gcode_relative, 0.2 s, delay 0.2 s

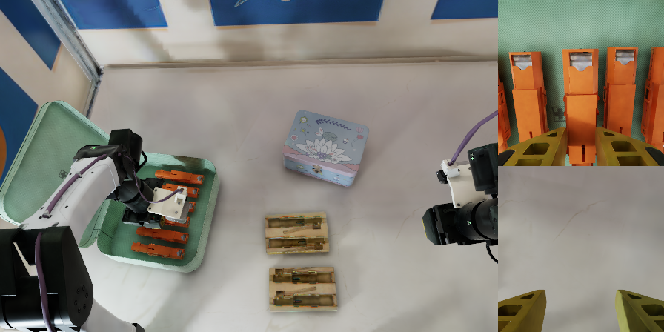R 247 -270 168, 27 6 -96, 19 -98 -1, 45. L 291 297 54, -4 -18 -98, -99 13 2, 18. Camera 11 7 856, 45 11 -89, 5 -99 -10

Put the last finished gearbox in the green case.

T1 G91 G1 X0.0 Y0.0 Z0.0 A0.0 B0.0 C0.0 S45.0
T2 G91 G1 X-0.2 Y0.1 Z1.2 A0.0 B-0.2 C0.0 S4.2
